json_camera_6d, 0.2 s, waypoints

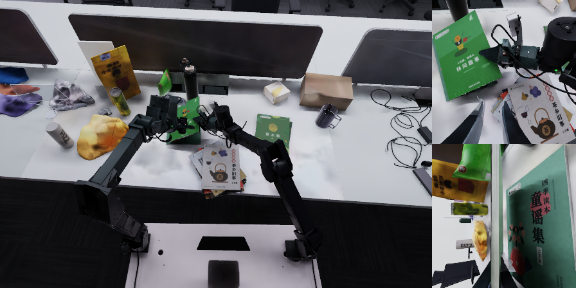R -99 -112 1129, -79 -21 58, 42 50 76, 5. L -128 -77 935, 36 -11 93, 92 19 -34, 22. Camera 978, 1 -54 -84
{"right": {"position": [-0.099, -0.112, 1.129], "rotation": [0.447, -0.840, 0.308, 0.420, 0.500, 0.757], "gripper": 0.005}, "left": {"position": [-0.128, -0.077, 0.935], "rotation": [0.133, -0.976, -0.171, 0.924, 0.185, -0.336], "gripper": 0.022}}

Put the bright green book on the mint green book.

{"right": {"position": [-0.105, -0.114, 1.136], "rotation": [0.464, -0.835, 0.294, 0.428, 0.503, 0.751], "gripper": 0.000}, "left": {"position": [-0.128, -0.077, 0.935], "rotation": [0.134, -0.976, -0.172, 0.924, 0.186, -0.336], "gripper": 0.022}}
